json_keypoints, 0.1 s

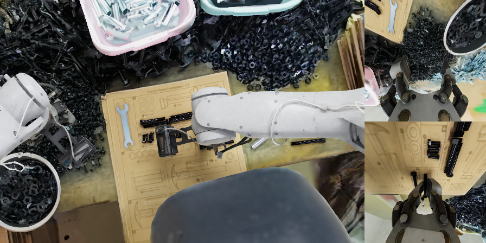R 334 -62 29, 0 0 -100, 100 -4 0, 8. L 396 275 166, 0 0 -100, -50 86 0, 79. Camera 179 34 1242, 16 -3 -99, -21 -98 0
{"right": {"points": [333.4, -61.2, 149.4, 319.5, -61.0, 29.3, 347.6, -62.1, 29.4]}, "left": {"points": [395.7, 275.2, 285.9, 370.6, 318.0, 165.9, 420.7, 232.3, 165.9]}}

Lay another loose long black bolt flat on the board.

{"right": {"points": [332.6, -60.0, 140.5, 322.6, -60.1, 20.5, 342.6, -60.8, 20.5]}, "left": {"points": [395.4, 275.4, 285.7, 370.3, 318.5, 165.7, 420.6, 232.2, 165.7]}}
